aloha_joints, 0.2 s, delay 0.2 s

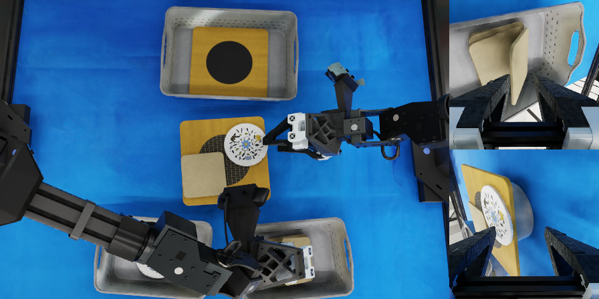R joints -3 1 62 -1 -29 90, 15 -99 59, 2 81 -58, -3 -58 -81, 55. L joints -24 36 -11 28 35 -136, -196 -107 80, 4 -59 -81, 4 -81 59, 26. Camera -156 6 786, 21 -1 -98, 0 -100 1
[-0.426, 0.633, -0.196, 0.489, 0.619, -2.374, 0.46, -0.059, 0.014, 1.085, -0.025, -0.498, 1.573, 0.98]

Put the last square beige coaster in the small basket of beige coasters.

[-0.423, 0.587, -0.119, 0.485, 0.594, -2.369, 0.49, -0.059, 0.014, 1.085, -0.025, -0.498, 1.573, 1.00]
